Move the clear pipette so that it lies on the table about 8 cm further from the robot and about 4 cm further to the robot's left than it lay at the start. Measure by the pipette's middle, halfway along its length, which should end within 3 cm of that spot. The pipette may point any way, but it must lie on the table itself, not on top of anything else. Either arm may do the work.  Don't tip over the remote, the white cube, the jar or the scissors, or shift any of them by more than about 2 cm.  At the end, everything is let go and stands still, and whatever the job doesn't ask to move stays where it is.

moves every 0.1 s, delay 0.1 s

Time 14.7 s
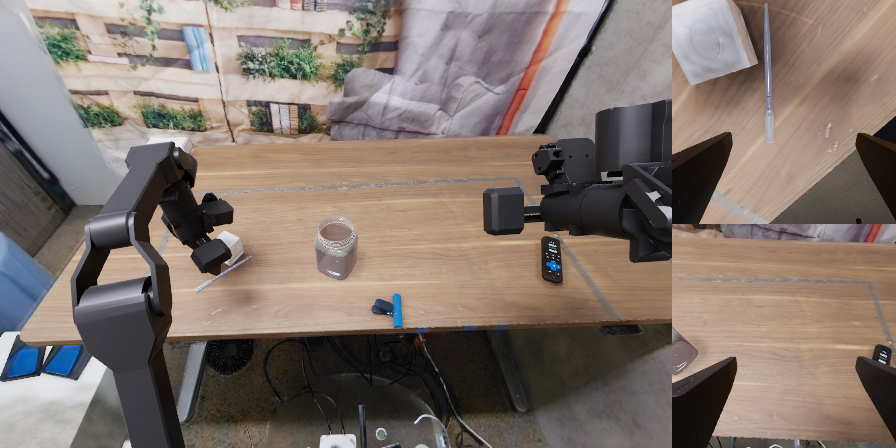C546 R568583343494567574599497510086 L427628357497600498568501427085

hold
hold
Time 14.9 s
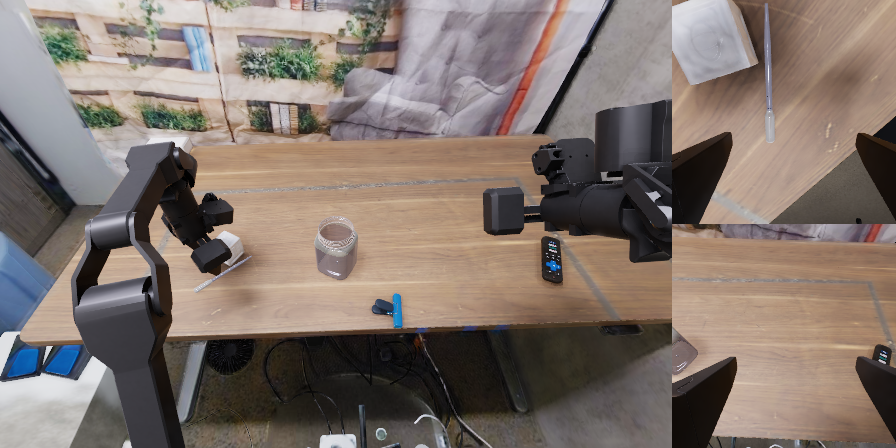C546 R568583343494567574599497510086 L427628357497600498568501427085

hold
hold
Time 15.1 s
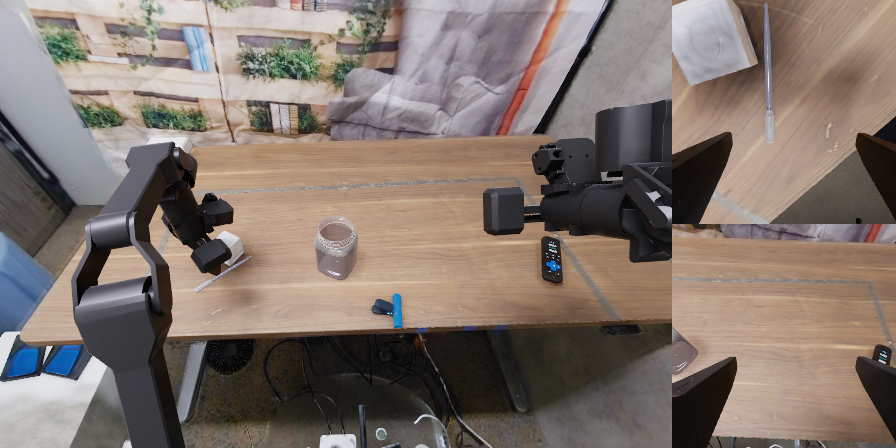C546 R568583343494567574599497510086 L427628357497600498568500427085

hold
hold
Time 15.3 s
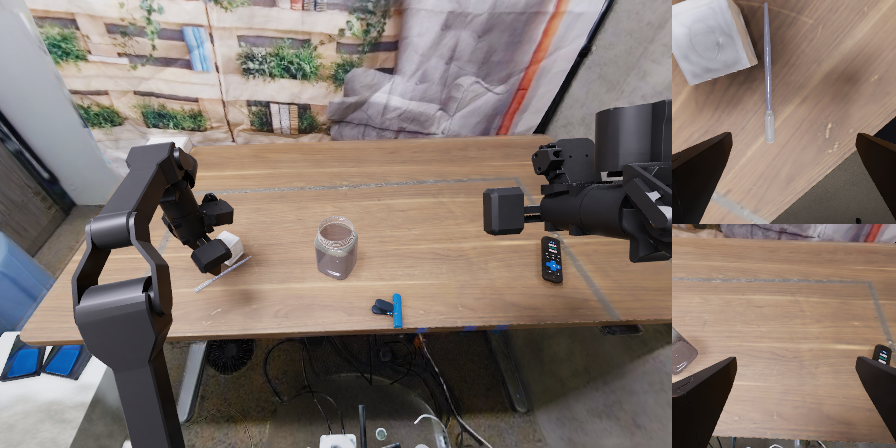C546 R568583343494567574599497510086 L427628357497600498568500427085

hold
hold
